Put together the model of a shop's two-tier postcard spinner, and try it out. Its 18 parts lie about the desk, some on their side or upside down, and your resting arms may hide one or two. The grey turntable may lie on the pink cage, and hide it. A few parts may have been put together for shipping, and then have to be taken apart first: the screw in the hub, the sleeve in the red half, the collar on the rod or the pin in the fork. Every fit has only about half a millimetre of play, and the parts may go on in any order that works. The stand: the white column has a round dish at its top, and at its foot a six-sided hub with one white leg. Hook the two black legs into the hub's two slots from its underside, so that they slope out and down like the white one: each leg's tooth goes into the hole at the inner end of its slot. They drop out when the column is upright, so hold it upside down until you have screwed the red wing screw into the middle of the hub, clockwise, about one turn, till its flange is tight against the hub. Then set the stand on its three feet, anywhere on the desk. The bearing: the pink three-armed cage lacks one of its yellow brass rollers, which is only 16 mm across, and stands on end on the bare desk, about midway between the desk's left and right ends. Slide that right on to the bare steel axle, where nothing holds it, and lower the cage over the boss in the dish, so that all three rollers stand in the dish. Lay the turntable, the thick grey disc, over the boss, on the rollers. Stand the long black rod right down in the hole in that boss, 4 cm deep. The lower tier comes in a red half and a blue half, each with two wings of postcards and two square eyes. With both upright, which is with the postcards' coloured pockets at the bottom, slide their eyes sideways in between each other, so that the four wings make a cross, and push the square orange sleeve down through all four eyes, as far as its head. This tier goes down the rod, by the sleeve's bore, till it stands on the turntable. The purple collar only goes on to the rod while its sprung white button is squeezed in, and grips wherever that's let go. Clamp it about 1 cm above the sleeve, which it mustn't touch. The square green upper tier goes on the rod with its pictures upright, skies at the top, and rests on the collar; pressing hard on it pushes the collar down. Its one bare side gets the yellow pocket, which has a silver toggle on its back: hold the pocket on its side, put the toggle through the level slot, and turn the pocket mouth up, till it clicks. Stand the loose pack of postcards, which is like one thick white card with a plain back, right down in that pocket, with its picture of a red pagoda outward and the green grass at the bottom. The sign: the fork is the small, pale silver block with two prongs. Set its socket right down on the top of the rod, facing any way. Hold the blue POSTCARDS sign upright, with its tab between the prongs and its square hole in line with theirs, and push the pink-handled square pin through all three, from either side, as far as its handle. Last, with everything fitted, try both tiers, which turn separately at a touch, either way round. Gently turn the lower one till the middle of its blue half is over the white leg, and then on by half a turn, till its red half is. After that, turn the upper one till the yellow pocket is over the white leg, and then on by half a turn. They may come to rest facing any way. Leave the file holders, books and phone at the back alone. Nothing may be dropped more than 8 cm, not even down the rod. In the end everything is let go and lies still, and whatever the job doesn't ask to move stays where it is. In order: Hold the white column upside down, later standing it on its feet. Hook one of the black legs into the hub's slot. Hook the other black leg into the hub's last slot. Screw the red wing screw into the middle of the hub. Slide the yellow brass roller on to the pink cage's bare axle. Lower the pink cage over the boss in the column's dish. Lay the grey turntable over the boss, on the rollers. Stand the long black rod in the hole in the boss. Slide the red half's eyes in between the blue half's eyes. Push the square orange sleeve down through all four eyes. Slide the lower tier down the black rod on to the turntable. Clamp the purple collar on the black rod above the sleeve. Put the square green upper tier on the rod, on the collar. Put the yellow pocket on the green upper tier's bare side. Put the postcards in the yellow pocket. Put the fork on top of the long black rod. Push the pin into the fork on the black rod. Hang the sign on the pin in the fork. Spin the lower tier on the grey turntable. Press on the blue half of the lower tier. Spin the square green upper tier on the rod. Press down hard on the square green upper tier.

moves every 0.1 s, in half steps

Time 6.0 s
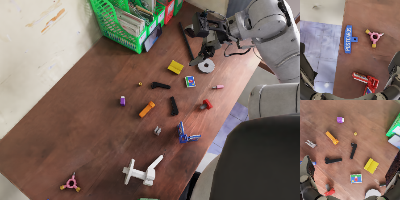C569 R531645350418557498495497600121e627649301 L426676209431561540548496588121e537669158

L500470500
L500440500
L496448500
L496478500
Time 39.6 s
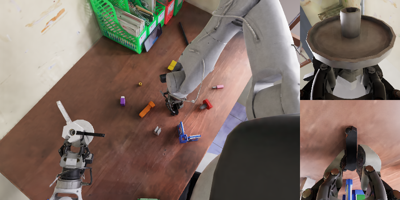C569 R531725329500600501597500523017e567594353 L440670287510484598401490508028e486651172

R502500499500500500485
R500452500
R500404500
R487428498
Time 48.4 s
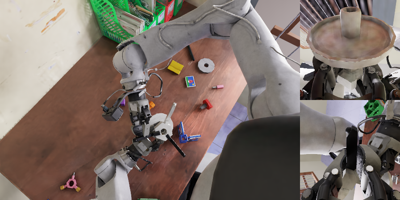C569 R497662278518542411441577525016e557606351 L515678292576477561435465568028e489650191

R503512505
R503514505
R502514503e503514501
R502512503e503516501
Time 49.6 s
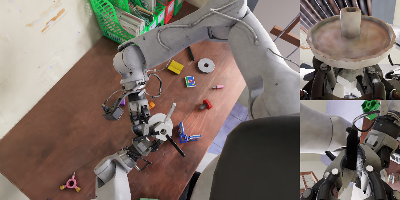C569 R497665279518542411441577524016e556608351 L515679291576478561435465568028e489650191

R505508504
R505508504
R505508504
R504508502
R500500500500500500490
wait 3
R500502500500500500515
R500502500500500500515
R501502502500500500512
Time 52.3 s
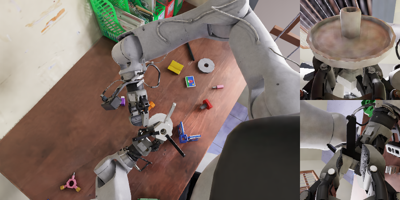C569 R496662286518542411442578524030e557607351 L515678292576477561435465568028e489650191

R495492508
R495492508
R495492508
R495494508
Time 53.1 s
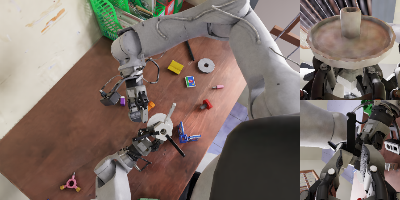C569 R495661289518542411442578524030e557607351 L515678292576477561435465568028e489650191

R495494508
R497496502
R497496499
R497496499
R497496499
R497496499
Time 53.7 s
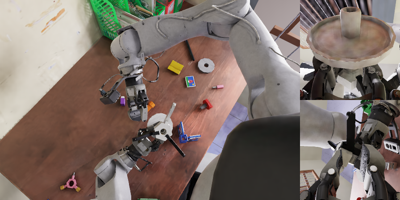C569 R495660290518542411442577524030e557607351 L515678292576477561435465568028e489650191

hold
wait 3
R499502503500502500500e503500501
R496508509500508500500e511504503
R490518522502516499500e522508505
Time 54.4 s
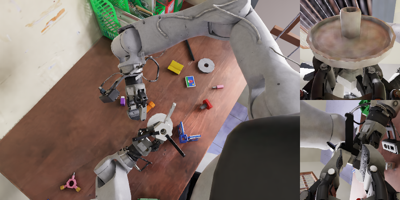C569 R494661291515542411442577527030e558607352 L515678292576477561435465568028e489650191

R489530535502526499500e535512507
R488540550503534501500e547512508
R490548565504540500500e556514508
R494554579504544500500e565514507
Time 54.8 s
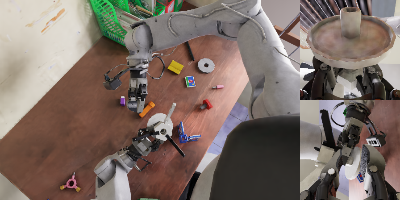C569 R490668302492545411449575542030e567609353 L515678292576477561435465568028e489650191

R499560594507548500500e570510504
R508566612512552500500e578506501
R521564626515554502500e585502497
R536564640518554503500e587496493
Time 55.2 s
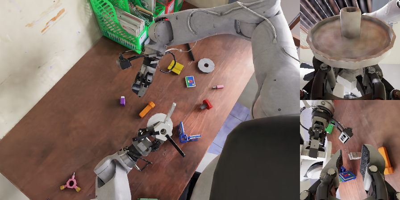C569 R490680325460552424466569564030e582610353 L515678292576477561435465568028e489650191

R553560648521552504500e587488489
R568552653525550503500e587482484
R584540655530548503500e583474479
R596528652533544503500e581468476
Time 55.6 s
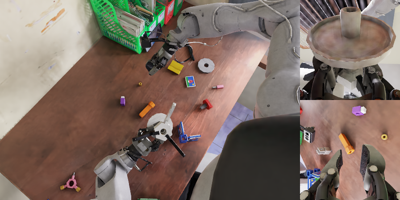C569 R503689356436561454489553584030e598607350 L515678292576477561435465568028e489650191

R606516642533538503500e573466474
R610502630532532502500e565464472
R612492617532526502500e558462472
R605482607532522502500e549460472
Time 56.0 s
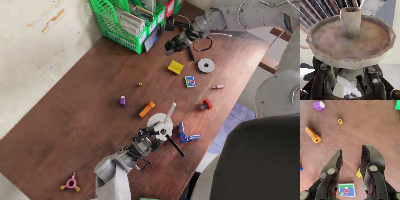C569 R522688381427566482506531595030e610600344 L515678292576477561435465568028e489650191

R598478587528518499500e540462473
R586474571523514500500e532466476
R571474555521510499500e525470480
R554480538515508498500e518478484
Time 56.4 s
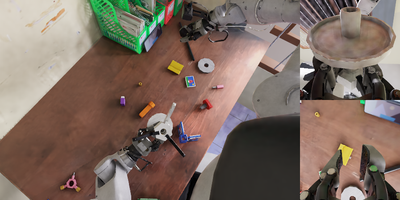C569 R537683394425567500514516598030e616594340 L515678292576477561435465568028e489650191

R532488522508504498500e511486491
R513496506e502494496
R506500501
R504502500
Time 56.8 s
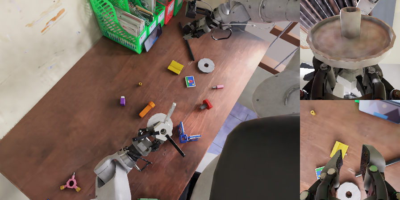C569 R540682396426567502515514598030e617592339 L515678292576477561435465568028e489650191

R504502500
R504502500
R503502501
hold
R506508499e500498500
R516524495504500495500e498496501
R535546488510498489500e496492500
R549564477512494485500e492486502
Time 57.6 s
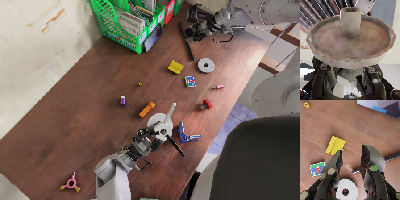C569 R544688395428570505514507599030e617591339 L515678292576477561435465568028e489650191

R567576464515490482500e489484505
R576578448515482482500e487482506
R584574427514476484500e484480505
R588564411513470487500e483480506
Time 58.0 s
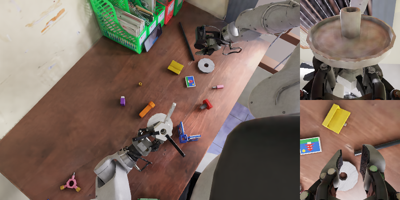C569 R558701384435575505500493600030e614588340 L515678292576477561435465568028e489650191

R590552386506462491500e481480507
R590534372500460496500e479480508
R587518362494460499500e479482508
R583502355489460502500e481484507
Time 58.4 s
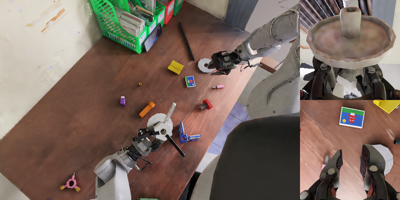C569 R574706358436575487470491595030e610584342 L515678292576477561435465568028e489650191

R574488365485464502500e483488506
R564480383483472503500e484490505
R549478411486480504500e487494506
R532486445489488502500e492498502
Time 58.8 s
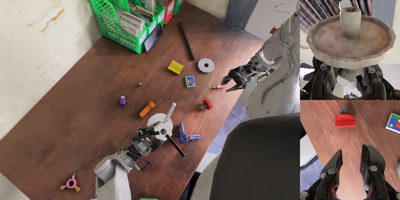C569 R585703337437571467453499588030e608582343 L515678292576477561435465568028e489650191

R514494477496496500500e497500502
R504500495
hold
hold
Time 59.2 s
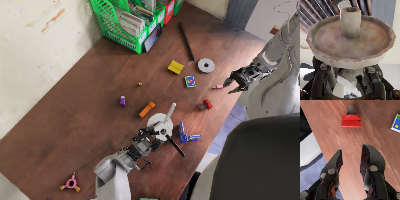C569 R586702336438570466452499588030e607582343 L515678292576477561435465568028e489650191

hold
R498504497
R494508494
R491510494
R492510495
R491510496
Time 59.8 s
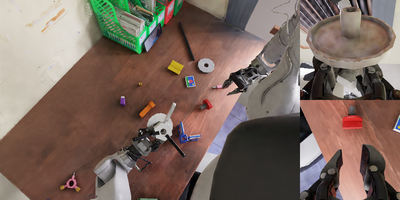C569 R585704334438571466452500588030e607583343 L515678292576477561435465568028e489650191

R491508496
R489506497
R490506499
R490508499
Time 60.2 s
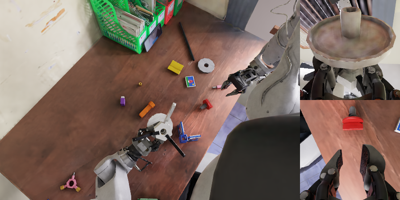C569 R584705334438571466452500588030e607584344 L515678292576477561435465568028e489650191

R492508498
R490506499
R490506499
R489506497
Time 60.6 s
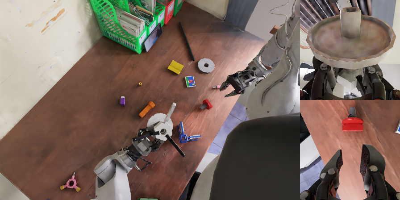C569 R583706333438571466452500588030e607585344 L515678292576477561435465568028e489650191

R491508496
R489508497
R493506500
R494502501
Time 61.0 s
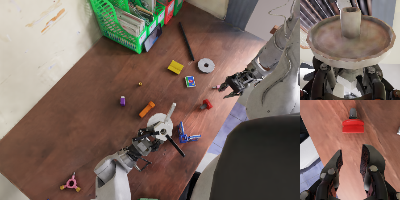C569 R582707332438571466452500588030e607586344 L515678292576477561435465568028e489650191

R497500502
R497500502
R497500502
R497500502
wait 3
R491508496500498500540
R482516494500498500540
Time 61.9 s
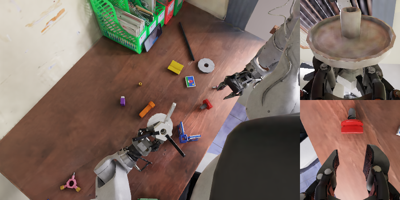C569 R581709333438571466451500587052e607586345 L515678292576477561435465568028e489650191

R481516493500500500529
R483518492500500500510
R482520490
R480516491
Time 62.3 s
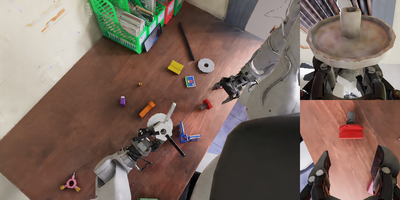C569 R577712331438571466451499587071e606589345 L515678292576477561435465568028e489650191

R480516491
R480518491
R483516492
R483516492
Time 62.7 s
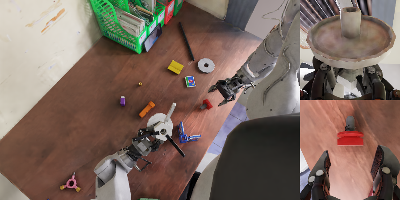C569 R574715330438571466451499587071e606592346 L515678292576477561435465568028e489650191

R482520490
R482520490
R487516490
R489512493
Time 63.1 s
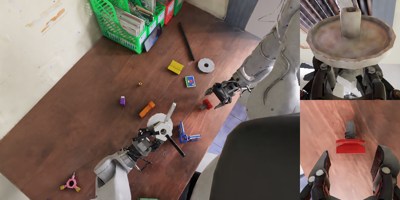C569 R571719328438571466451500587071e605595347 L515678292576477561435465568028e489650191

R493508497
R494506499
R498504501500500500460
R500502500500500500460
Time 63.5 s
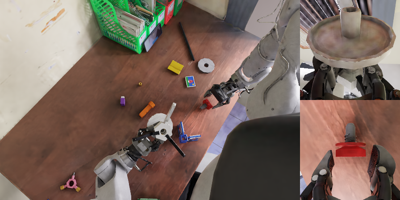C569 R570720327438571466451500587053e605596347 L515678292576477561435465568028e489650191

R501502502500500500460
R500500500500500500460
R501500502500500500460
R501500502500500500460
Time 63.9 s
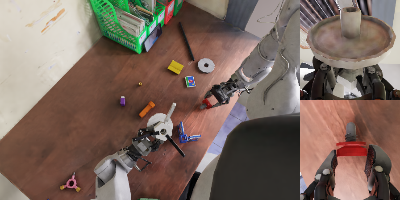C569 R570720327438571466451500587048e605595347 L515678292576477561435465568028e489650191

R500452500
R502404499
R500428504
R502476508
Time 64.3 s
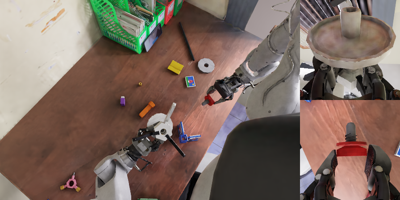C569 R570708328438570466451499587048e607585344 L515678292576477561435465568028e489649190

hold
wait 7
L500464500
L500430500
L496406498
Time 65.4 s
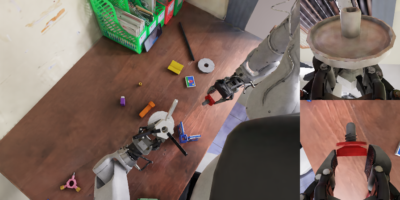C569 R570708328438571466451499587048e607584344 L516670292576478561435466568028e486649186

L496408498
L496444498
L496480498
L496502498
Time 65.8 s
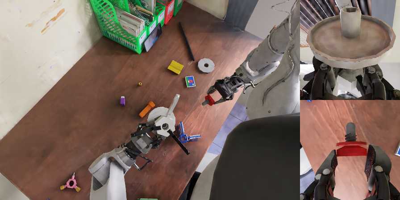C569 R570708328438571466451499587048e607584344 L515661292576477561435465568028e482646180

hold
L450558479480494510490e481486481
L332672418442478528490e449450440
L349646426452478525490e457458449
L293650376446468531490e455444434
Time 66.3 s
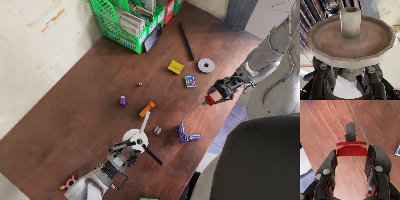C569 R570708328438571466451499587048e607584344 L490686279569507572431475568028e476640172

L309614369451472528490e461444444
L351582399464478522490e476462456
L463512474493494504490
L510492508
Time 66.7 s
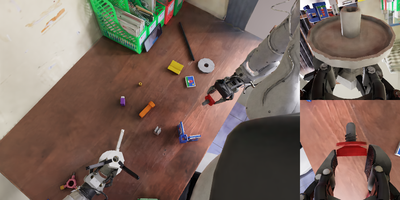C569 R570708328438571466451499587048e607584344 L469698264559528576426480564028e472634166

hold
hold
hold
R498500504502500499490e502496499
R490502513505504497490e503496498
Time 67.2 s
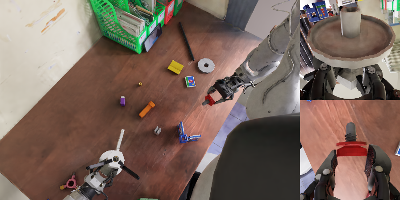C569 R570708328438571467452499588048e608584343 L469698264559528576426480564028e472634166

R481506530509510495490e505496497
R470508547511516495490e507496496
R464508560513522494490e509496495
R459504567514526492490e511494491
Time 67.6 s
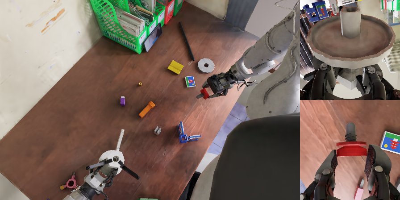C569 R565710338439577481463495593048e609583342 L469698264559528576426480564028e472634166

R458500573513528490490e514492489
R456494574510530489490e516492488
R458490573509534488490e518492487
R461484566506536487490e519492486
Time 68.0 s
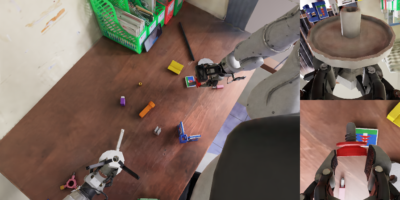C569 R558710353446584499486491599048e612581340 L469698264559528576426480564028e472634166

R465478554500536488490e521492485
R467472539494536487490e522494482
R470466523490534487490e523494481
R468460505484532489490e525496480
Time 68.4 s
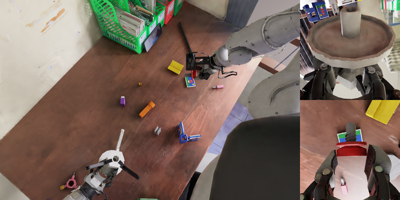C569 R553706359457590507511498599048e616580337 L469698264559528576426480564028e472634166

R473456491479528489490e527498479
R472450473476524491490e527500479
R473446460471520492490e527502479
R473440448470514493490e527504479
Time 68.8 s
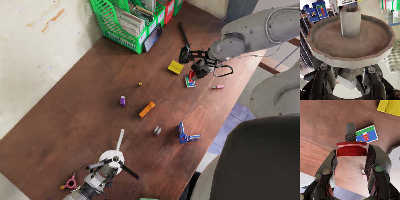C569 R550696352466594494529516595047e621580332 L469698264559528576426480564028e472634166

R475436440471508494490e526506477
R477434432469504496490e524506478
R481432432470500497490e522508479
R485432434471498499490e521508480
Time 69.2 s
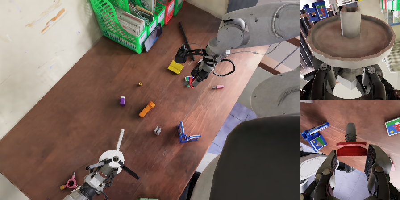C569 R547684337470592473532536588047e626581328 L469698264559528576426480564028e472634166

R490434438474496500490e519508481
R494440445478494499490e517508485
R497448453483492499490e513508487
R498458462487492501490e511508491
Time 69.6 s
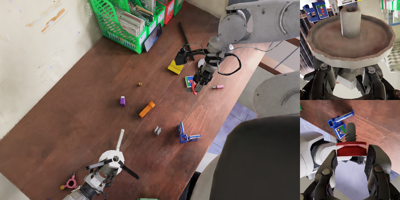C569 R546673326473587458529549582047e629582326 L469698264559528576426480564028e472634166

R498468473489494502490e509506492
R499480484494498501490e506504494
R499492494e503502498
hold
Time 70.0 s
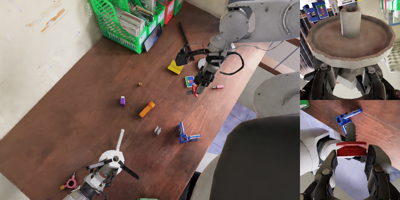C569 R546669323473585455527552581047e630583325 L469698264559528576426480564028e472634166

hold
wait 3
R493500497498500501490e499504506
R475498490490504504490e494514513
R449496478482510509490e488528526
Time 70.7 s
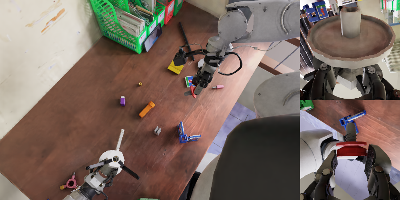C569 R543669321470582451528556578047e628585327 L469698264559528576426480564028e472634166

R425494466475514513490e481540538
R405488455466518514490e470550547
R390482448460518511490e457556557
R380478442456518508490e442562562
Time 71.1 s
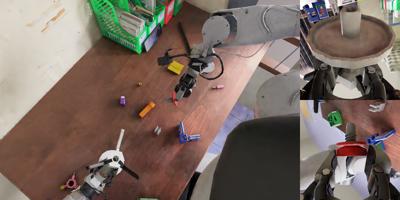C569 R523665312456565438532576556047e622594336 L469698264559528576426480564028e472634166

R376476435453518503490e427562564
R377474430453516496490e412558563
R381476425455510488490e396550559
R387480419460506480490e381540554
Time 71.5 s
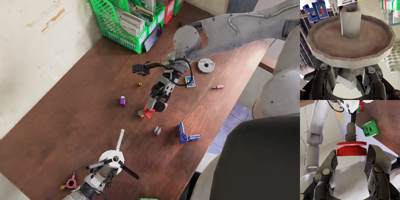C569 R499660298451544425543587523047e604604347 L469698264559528576426480564028e472634166

R398488415466502472490e373526545
R413498408472498466490e366514533
R427506408481496462490e361494522
R440512415494492459490e364478511
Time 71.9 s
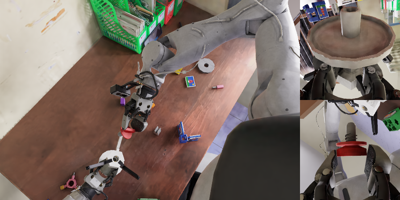C569 R483660281461541418565575506047e579606353 L469698264559528576426480564028e472634166

R455516422501490460490e368466499
R467524431508490460490e377458487
R479528443514490461490e389450479
R487526456518492465490e402448471
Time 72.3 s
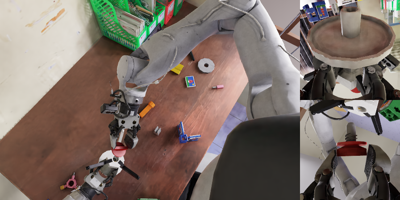C569 R477665268479553418584553513047e556598351 L469698264559528576426480564028e472634166

R493526469521494469490e419448468
R497520480519494474490e433452468
R498516489519494481490e449460470
R500512496515496486490e465470477
